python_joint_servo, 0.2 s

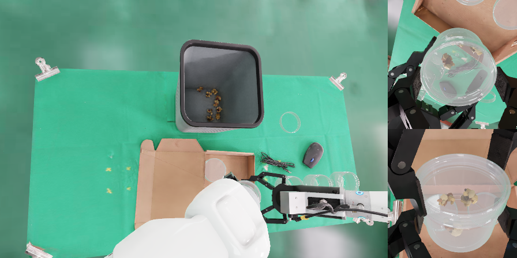R joints 95 -37 -61 77 -66 -73 20, 378 -84 183, 7 70 -71, 100 -10 0, 80. L joints -126 76 84 -73 75 76 90, 380 -75 218, -5 -44 -90, 86 43 -26, 83. Camera 459 197 850, 16 -22 -96, -6 -98 21
right.servo_j([1.667, -0.646, -1.058, 1.345, -1.146, -1.272, 0.346])
right.gripper.move(0.080)
left.servo_j([-2.207, 1.324, 1.462, -1.276, 1.310, 1.326, 1.567])
left.gripper.move(0.083)

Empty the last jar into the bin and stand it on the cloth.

right.servo_j([1.655, -0.643, -1.056, 1.337, -1.146, -1.264, 0.334])
right.gripper.move(0.062)
left.servo_j([-2.224, 1.321, 1.495, -1.262, 1.273, 1.306, 1.152])
left.gripper.move(0.072)
